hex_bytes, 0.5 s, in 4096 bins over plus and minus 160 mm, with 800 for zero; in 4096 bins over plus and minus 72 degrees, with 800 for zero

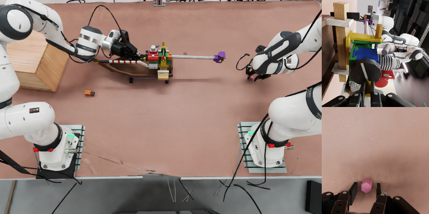R 539 1006 587, 0 100 0, 92 0 -39, 37. L -101 855 625, 89 -9 -45, -2 -99 16, 13. Camera 1027, 0 93 37, 100 0 0

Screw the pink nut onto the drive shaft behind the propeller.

8007FA802800800800929800800800800800800FFF
